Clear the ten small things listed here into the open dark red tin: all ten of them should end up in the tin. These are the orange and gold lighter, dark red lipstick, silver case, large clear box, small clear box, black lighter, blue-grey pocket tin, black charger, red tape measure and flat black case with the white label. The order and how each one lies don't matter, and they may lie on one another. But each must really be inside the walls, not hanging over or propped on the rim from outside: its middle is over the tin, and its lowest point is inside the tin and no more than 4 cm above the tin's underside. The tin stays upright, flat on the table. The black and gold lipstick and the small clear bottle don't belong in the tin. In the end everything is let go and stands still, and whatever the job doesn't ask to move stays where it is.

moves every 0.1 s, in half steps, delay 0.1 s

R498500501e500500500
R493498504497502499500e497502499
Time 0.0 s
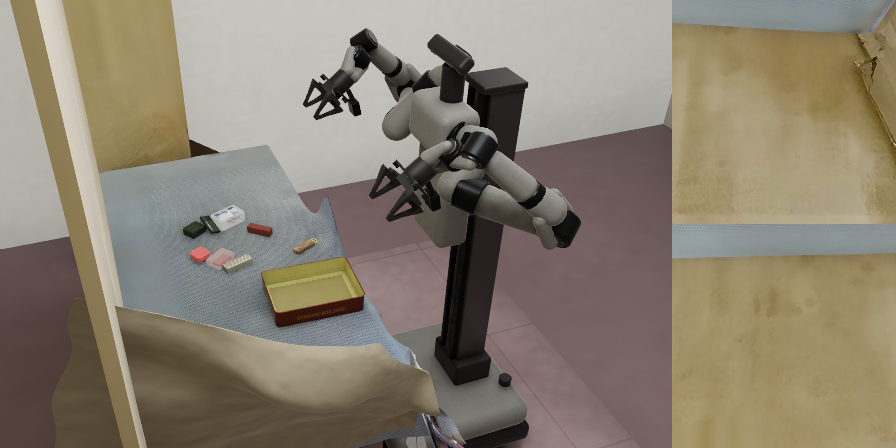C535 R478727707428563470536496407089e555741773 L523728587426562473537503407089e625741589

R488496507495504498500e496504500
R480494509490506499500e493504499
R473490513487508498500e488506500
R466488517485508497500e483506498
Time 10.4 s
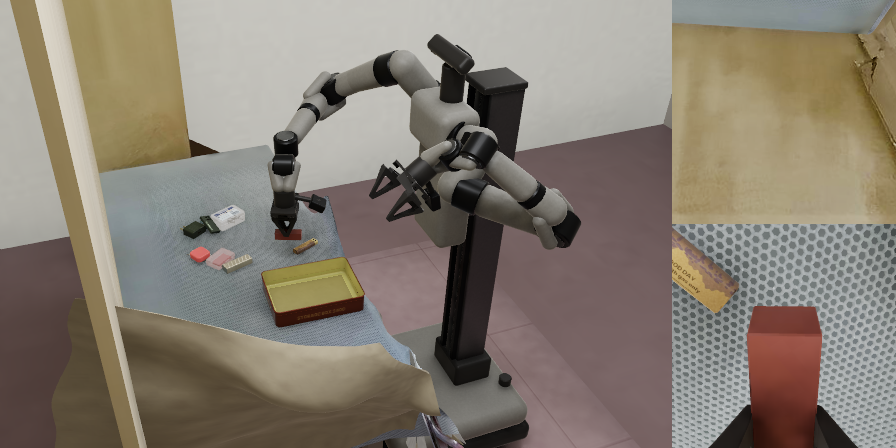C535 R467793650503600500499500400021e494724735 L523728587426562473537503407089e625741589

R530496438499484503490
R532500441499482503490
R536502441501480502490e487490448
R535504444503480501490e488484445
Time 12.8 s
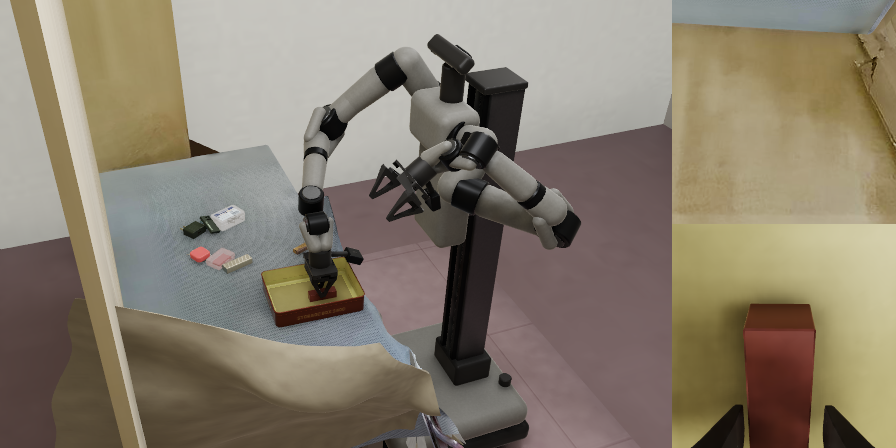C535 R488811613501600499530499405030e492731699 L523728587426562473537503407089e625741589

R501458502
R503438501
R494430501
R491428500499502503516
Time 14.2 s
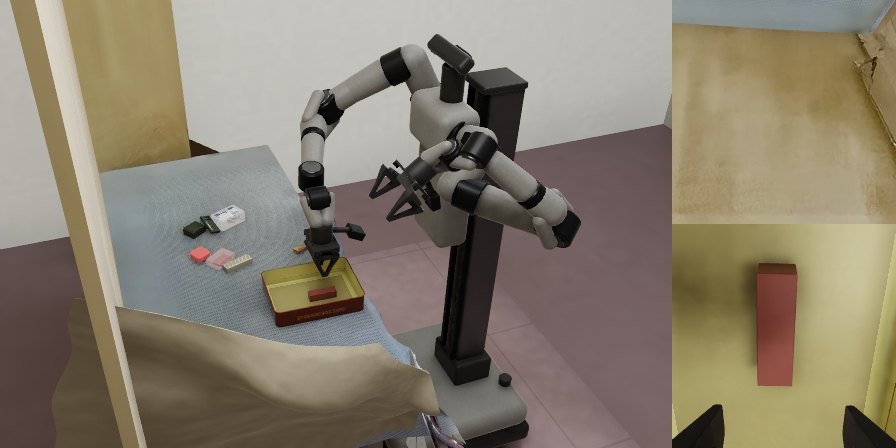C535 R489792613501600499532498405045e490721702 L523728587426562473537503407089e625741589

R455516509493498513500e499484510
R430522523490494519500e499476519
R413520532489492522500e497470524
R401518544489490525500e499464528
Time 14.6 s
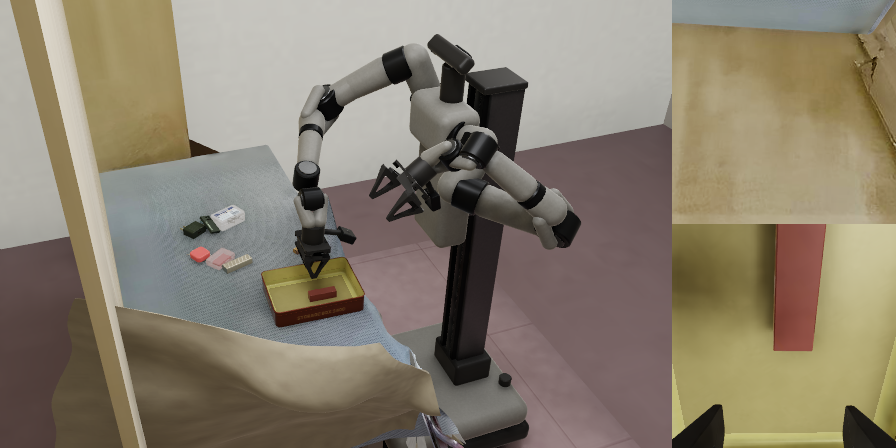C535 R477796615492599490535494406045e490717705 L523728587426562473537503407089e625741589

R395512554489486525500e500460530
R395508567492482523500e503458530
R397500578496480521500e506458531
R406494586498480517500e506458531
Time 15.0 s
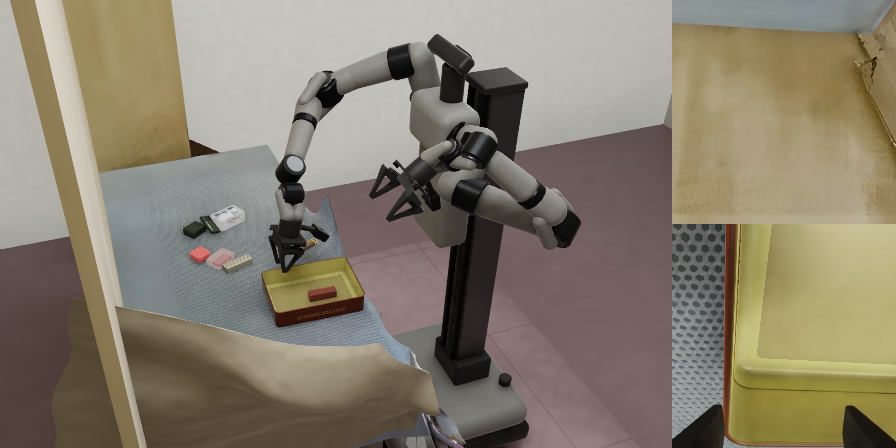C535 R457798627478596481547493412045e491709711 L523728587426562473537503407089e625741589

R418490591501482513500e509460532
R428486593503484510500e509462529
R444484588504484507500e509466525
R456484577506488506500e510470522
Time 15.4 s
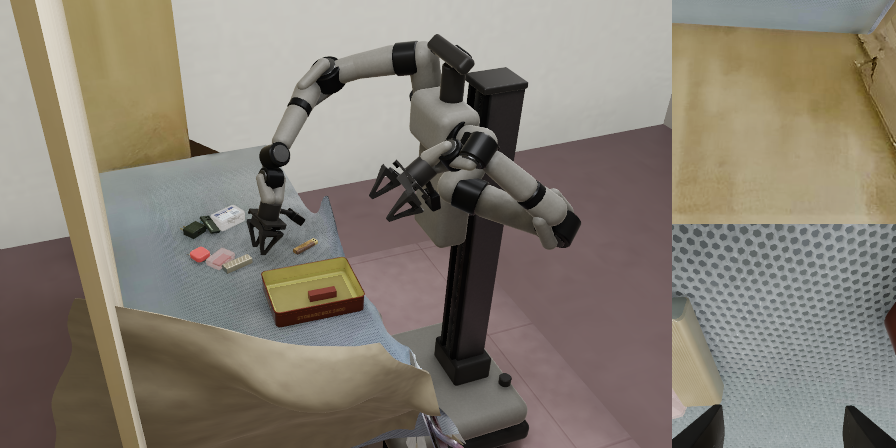C535 R443796644475594477558496419045e492702716 L523728587426562473537503407089e625741589

R469486560506492503500e509478516
R482490537503494501500e505488509
R494496517e502494503
R499502510
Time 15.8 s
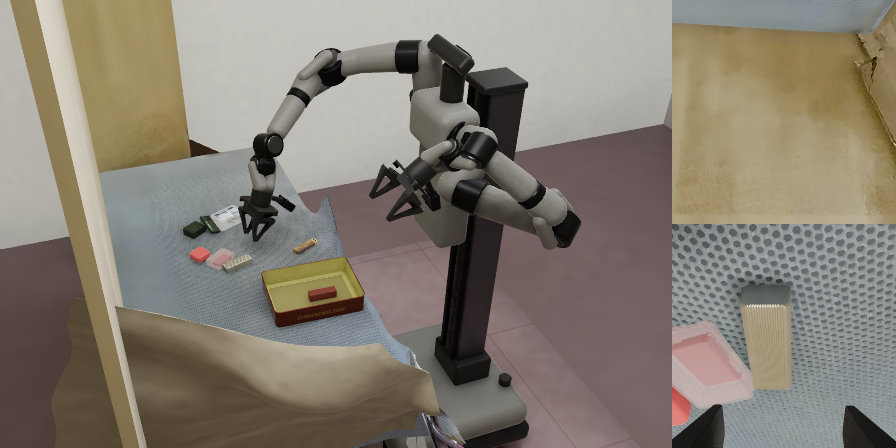C535 R439794652474594477561498421045e494699718 L523728587426562473537503407089e625741589

R498502505
R498502505
R500502504
hold
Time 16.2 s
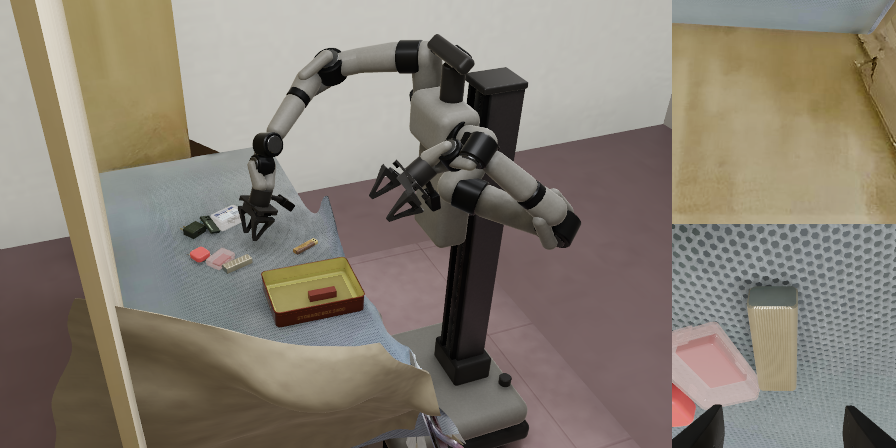C535 R439794652474594478561498421045e493700718 L523728587426562473537503407089e625741589

hold
R497524502
R490546503505498502500
R490566499
R497574486
R495564482
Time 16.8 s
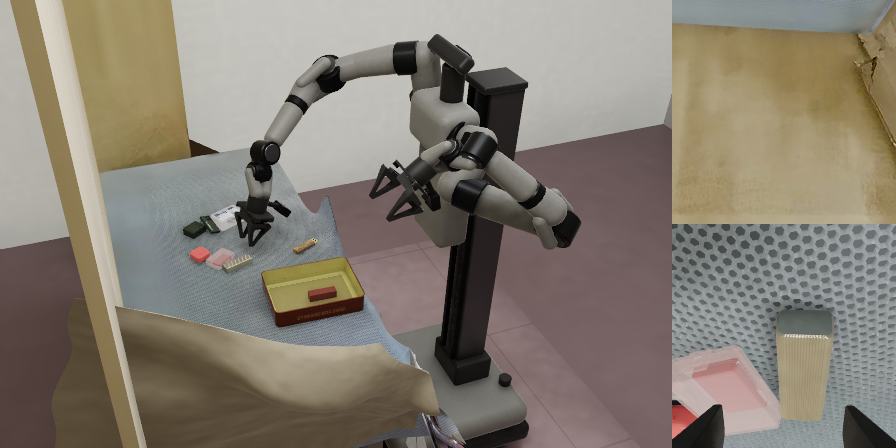C535 R436804654473595481561502421045e492705715 L523728587426562473537503407089e625741589

R493552483
R493538483
R497532486
R500518491499498498460
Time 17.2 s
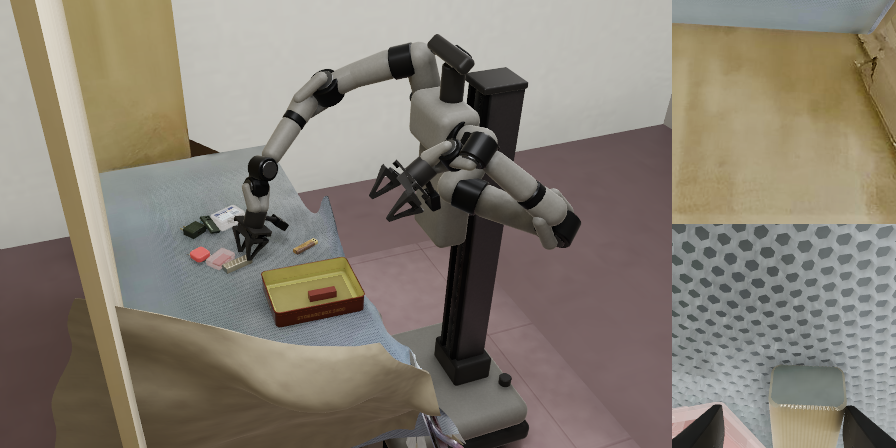C535 R434813652474595481561502421045e491711711 L523728587426562473537503407089e625741589

R502508492499498498460
R500502496500500500470
R501502497498500501473
R501502497500500500473
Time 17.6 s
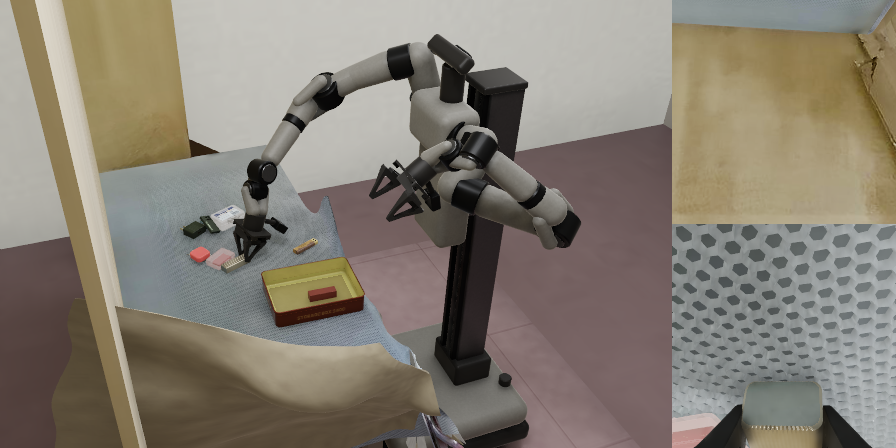C535 R434813651474595481562501421028e491712710 L523728587426562473537503407089e625741589

R503502496500500500473
R503484496
R502466499
R502448499
R495438503
R500438500
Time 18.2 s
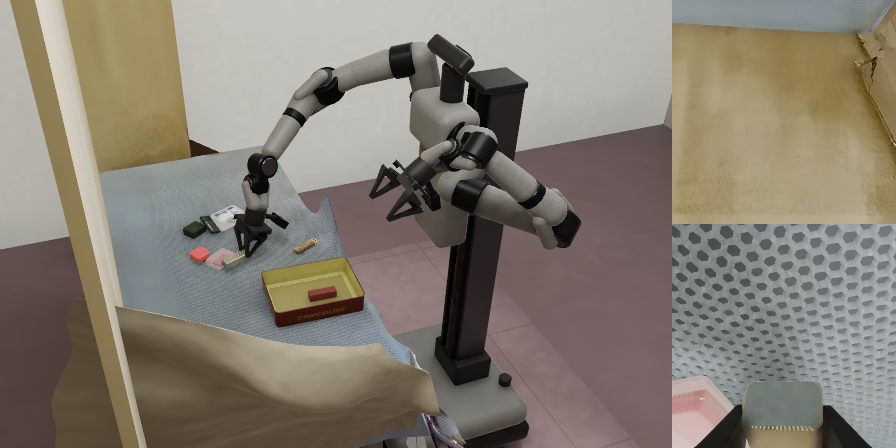C535 R434805650474594480562500421028e491707711 L523728587426562473537503407089e625741589

R507440496
R517448489
R521454484
R517474489
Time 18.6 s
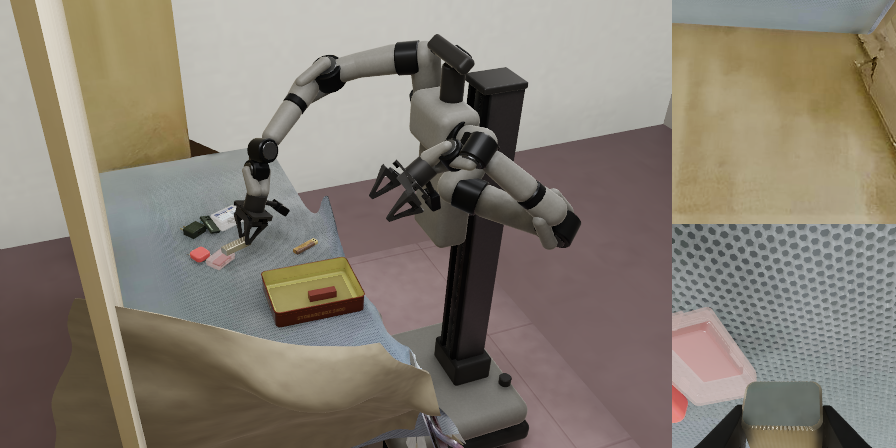C535 R437794648474594479561500421028e492701714 L523728587426562473537503407089e625741589

R505492497
R501502506
R503504505
R501504506
R502504503
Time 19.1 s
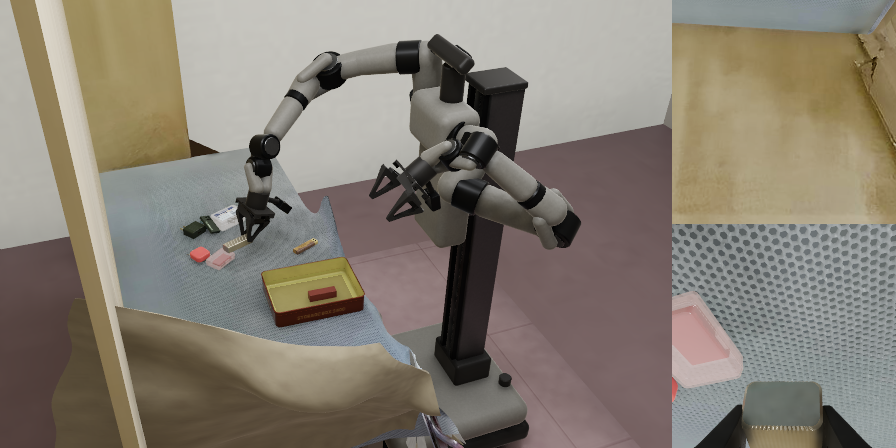C535 R437793647473594479562500421028e493699714 L523728587426562473537503407089e625741589

R502504503
R502502503
R502502503
R502504503
R502504503
R504502503
R504502503
R502504503
R520496487502506499490
R537490472502512499490
R549486457500512500490
R549484452498514501490
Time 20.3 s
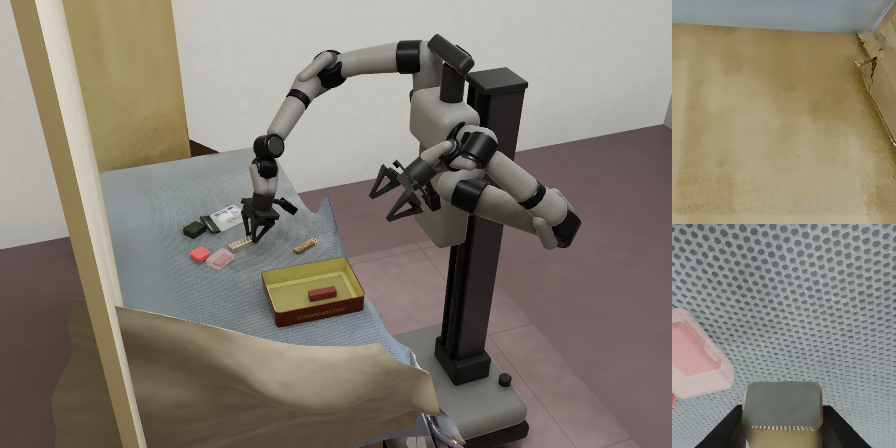C535 R443792643473595482556500417028e493698714 L523728587426562473537503407089e625741589

R550490454500514500490
R553494452500514500490
R554496449500514500490
R555498451499514498490
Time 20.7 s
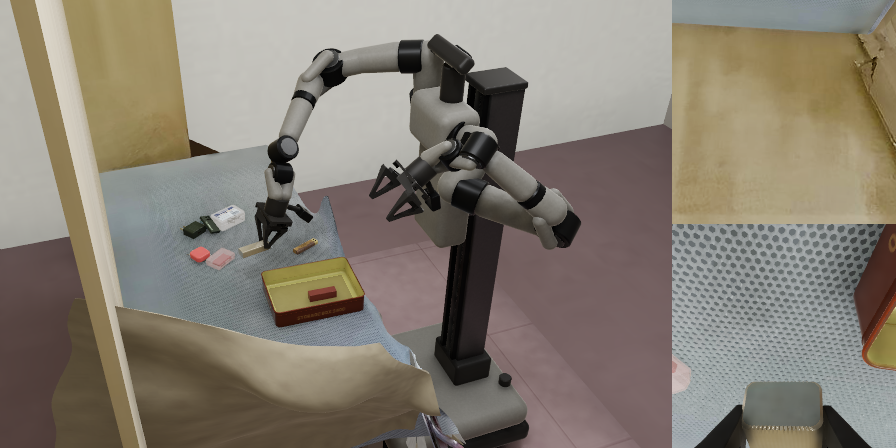C535 R453790634471594485546500411028e493697712 L523728587426562473537503407089e625741589

R555500451500514500490
R556506453500514500490
R559518454499514498490
R555526456501514497490
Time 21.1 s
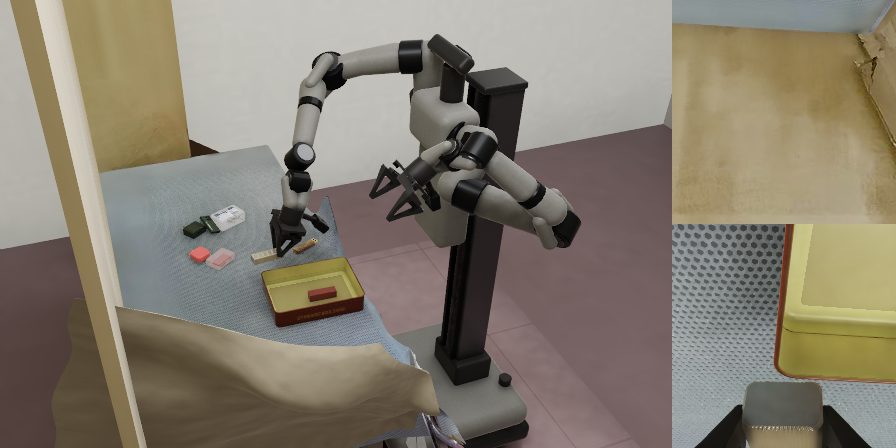C535 R462790624467594487535500406028e493699708 L523728587426562473537503407089e625741589

R550548466503508496490
R545558470
R528566484
R510566494
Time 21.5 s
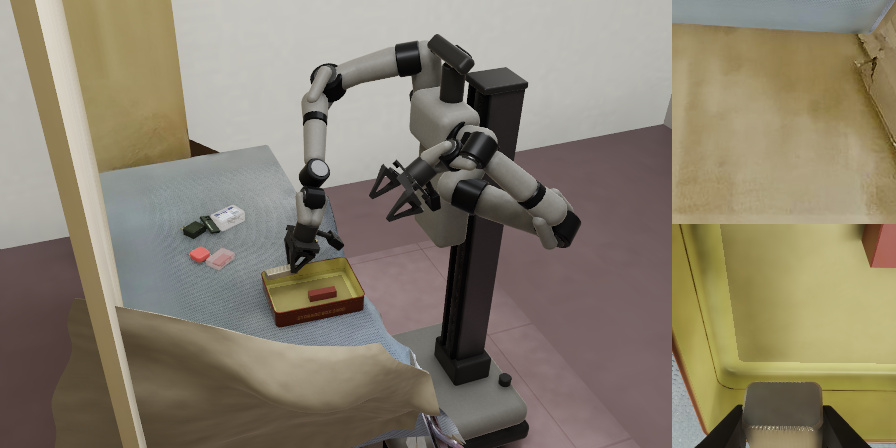C535 R470800619469595489532500405028e492705702 L523728587426562473537503407089e625741589

R505560497
R507552496
R506538494
R504530495
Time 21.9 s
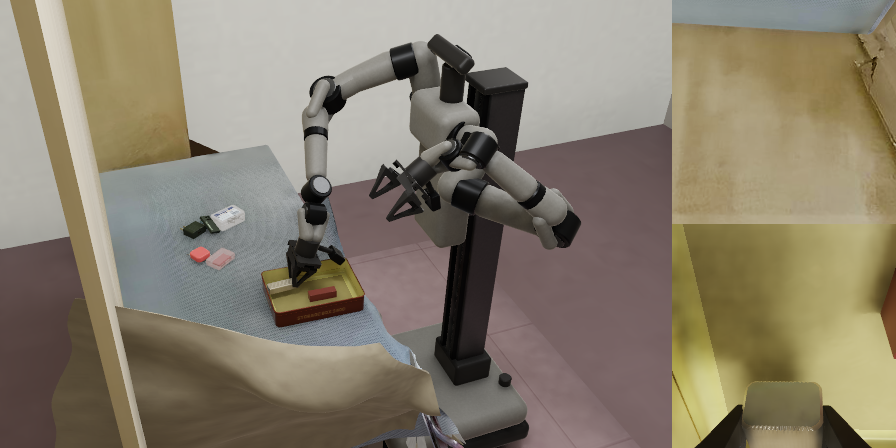C535 R470810619469595490532500405028e492712699 L523728587426562473537503407089e625741589

R503518496498500501514
R503508496498500501510
R503502496500500500509
R503502496
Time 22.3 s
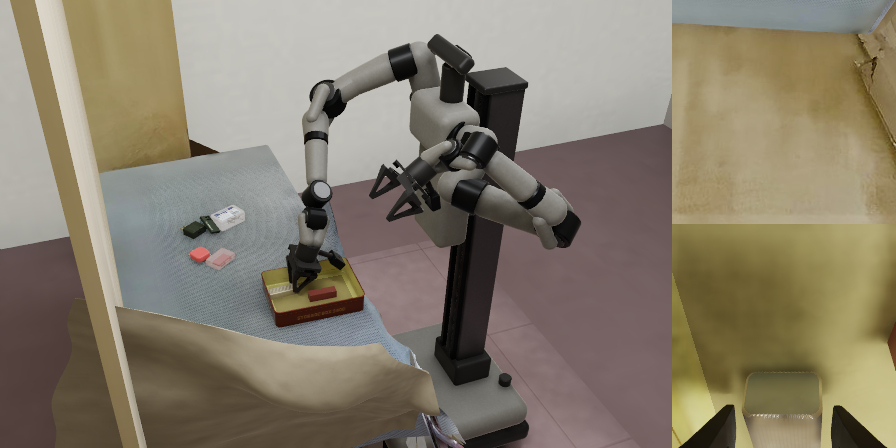C535 R470812619469594490531500405036e492713699 L523728587426562473537503407089e625741589

R503502496
hold
R504480500
R504456500
R510436501
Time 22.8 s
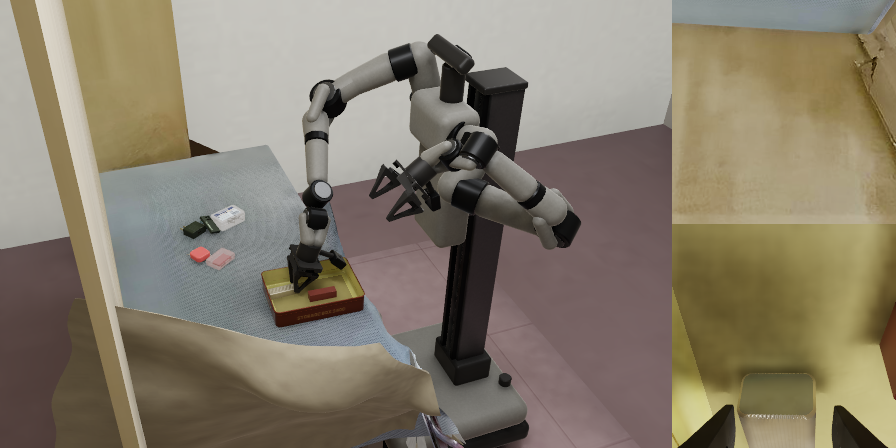C535 R472809619470595490532500405036e492711700 L523728587426562473537503407089e625741589

R504424503
R513428507500500500540
R518434508500500500540
R511462508500502500526
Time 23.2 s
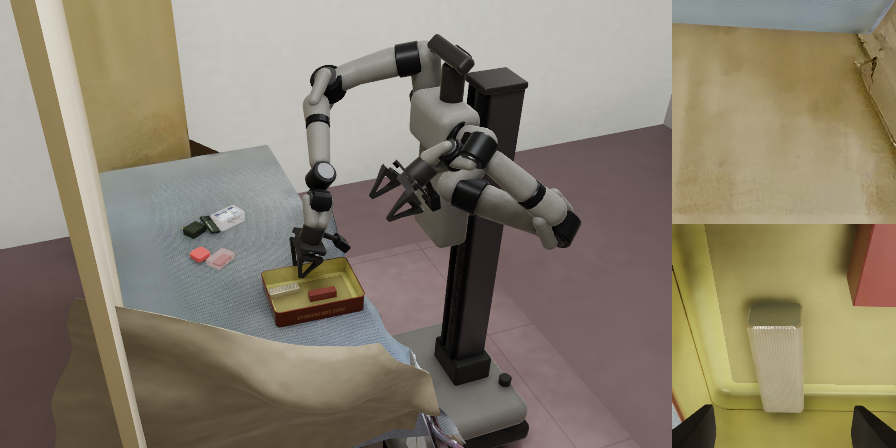C535 R475795620470595490532500405070e493704703 L523728587426562473537503407089e625741589

R502486503500502500507
hold
hold
hold
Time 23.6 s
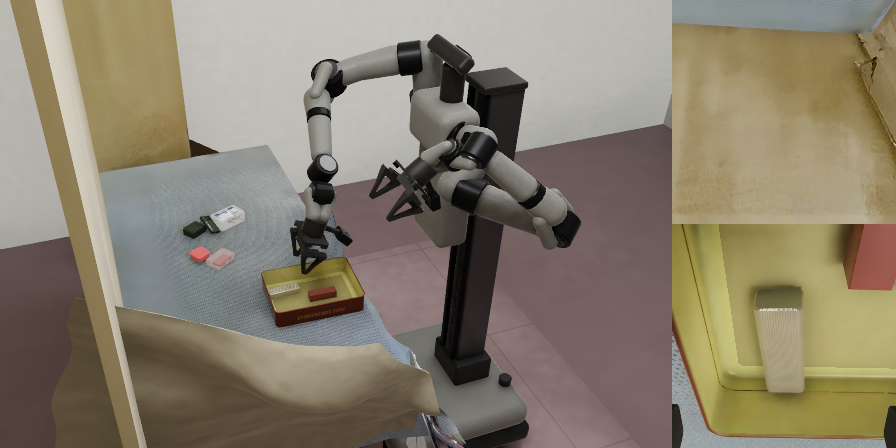C535 R475793620469595490532500405076e493701704 L523728587426562473537503407089e625741589

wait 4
Re500500500
R498498497495506496500e500500500
R494498494492512490500e499502503
R491498491488518486500e498504505
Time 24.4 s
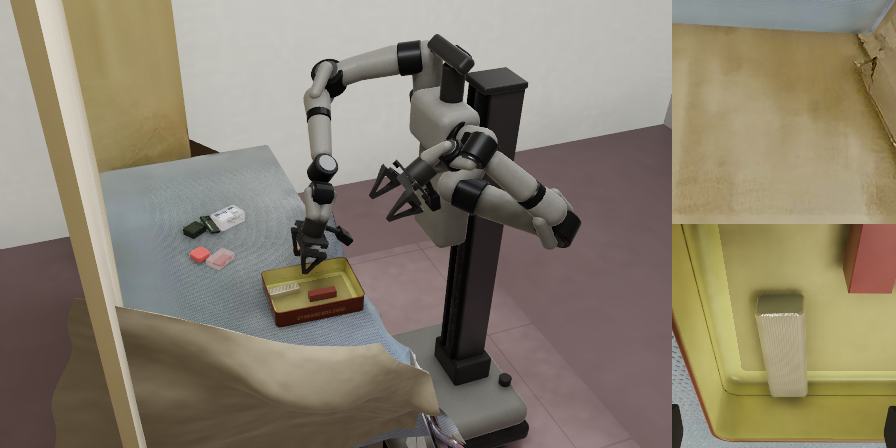C535 R475793620472595489528497404076e493701705 L523728587426562473537503407089e625741589

R483498489482526485500e498504508
R477500492480534481500e499506510
R470498491478538478500e497506511
R462492489476542477500e497506511
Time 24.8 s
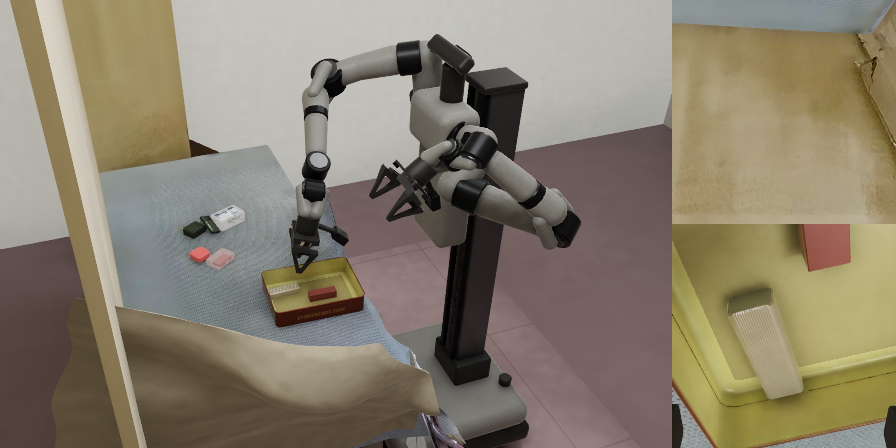C535 R472792617482597481505482402076e492702706 L523728587426562473537503407089e625741589

R454492491474548478500e496508514
R447492495471554477500e497510515
R437492503471558477500e497510515
R426492511474560478500e497508515
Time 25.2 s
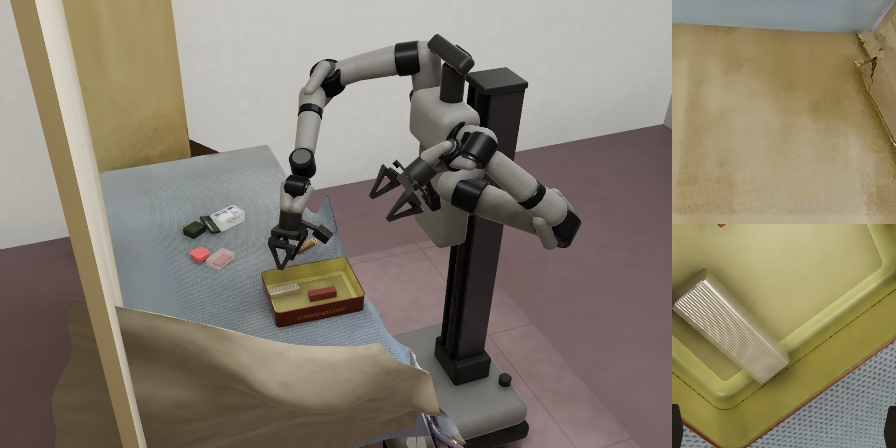C535 R463789616490594467465466413076e492703709 L523728587426562473537503407089e625741589

R421492519475564480500e497510515
R418494529476566481500e498510517
R418498541478568480500e498510517
R415504554480570481500e498510517
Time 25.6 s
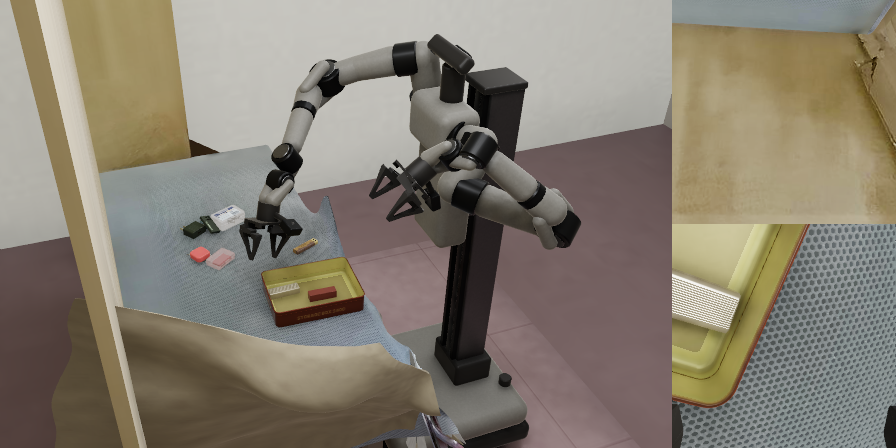C535 R447787620486589456424462447076e491704712 L523728587426562473537503407089e625741589

R418506562483568482500e498510517
R426512569488566482500e498510517
R434514575492566482500e498510517
R446518580494564481500e500510516
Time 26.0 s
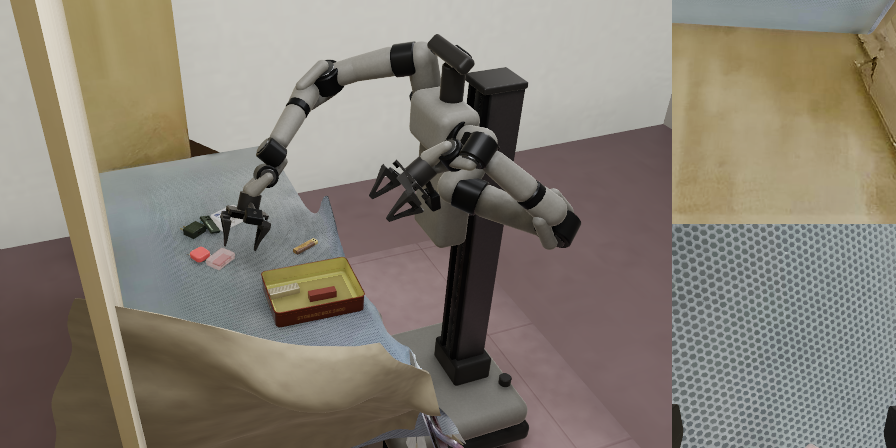C535 R433788633477587457404471493076e491706715 L523728587426562473537503407089e625741589

R456520582495558482500e500508516
R463522582497554483500e500508516
R472520577499550482500e501508513
R482518570499546482500e500508512
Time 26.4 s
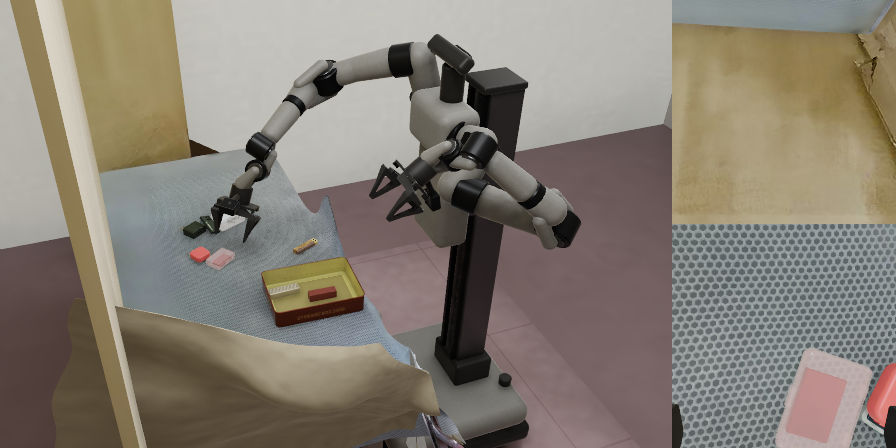C535 R426791648474589464406486532076e491707718 L523728587426562473537503407089e625741589

R489518563500540484500e499508510
R494518556503534485500e500506509
R497514548501528486500e499506507
R497510536500522488500e499504507
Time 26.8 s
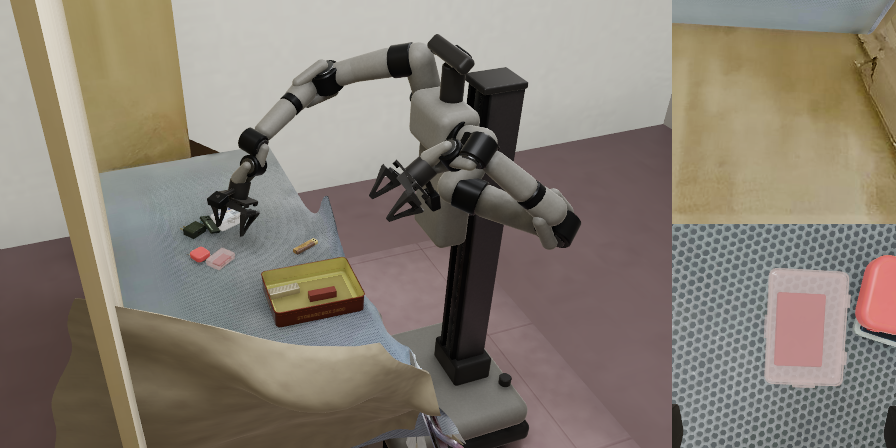C535 R426793658477592469416497554076e491708720 L523728587426562473537503407089e625741589

R499510530502516492500e500504504
R497508520503510496500e499504503
R497506511e501502502
R495504507
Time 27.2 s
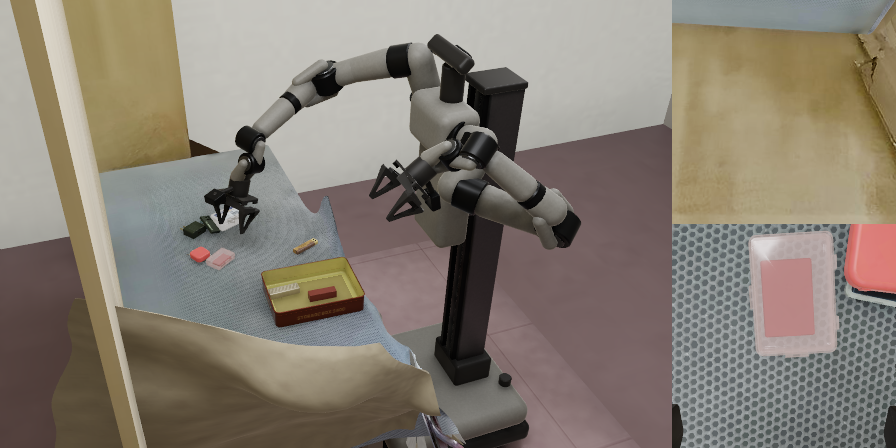C535 R426794661479593471419500559076e491708721 L523728587426562473537503407089e625741589

R497504506
R497504506
R497504506
R497504506
R497504506
R496504505
R497502504
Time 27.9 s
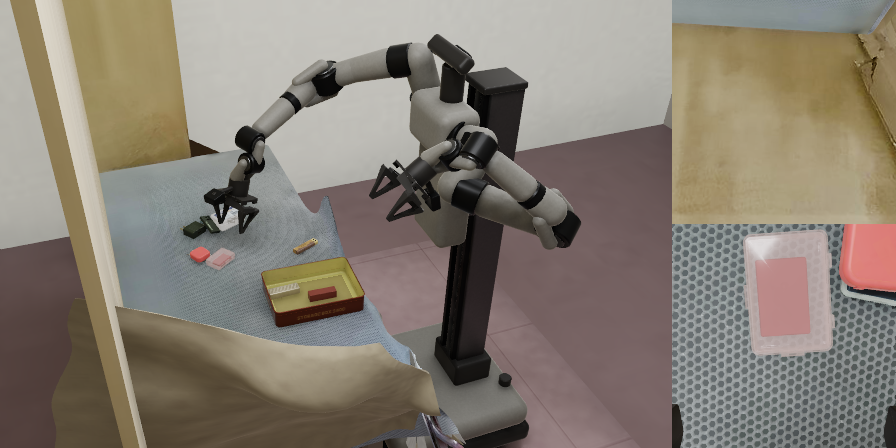C535 R425794662478593472420500560076e491708721 L523728587426562473537503407089e625741589

hold
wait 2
R492522490501496502500
R483542482501492502500
R484562472497488499500
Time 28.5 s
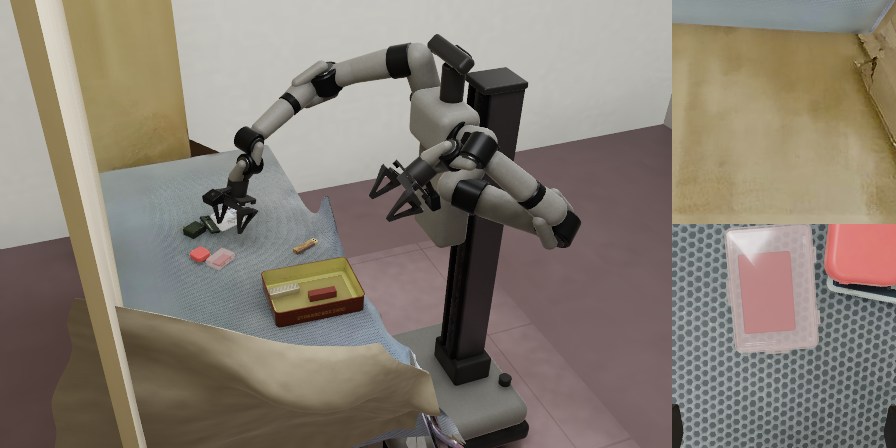C535 R423798664478594474420498559076e491711718 L523728587426562473537503407089e625741589

R489564460497488499500
R491556468498494501500
R495550471
R496538477
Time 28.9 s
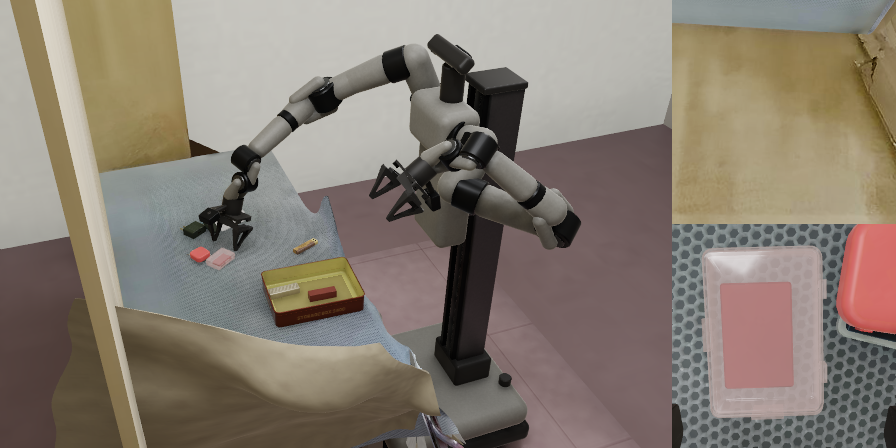C535 R420810659479594472417498556076e490717711 L523728587426562473537503407089e625741589

R498530480
R500514484499496498460
R501504490499498498460
R501498493498498501460
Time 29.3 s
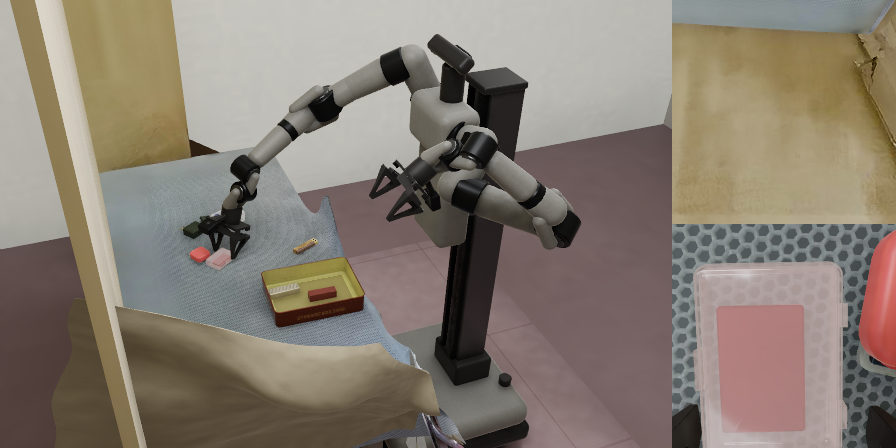C535 R420814657480594471417499556049e490721707 L523728587426562473537503407089e625741589

R500498496500498500460
R499498494500498500460
R500498496500498500460
R500480496
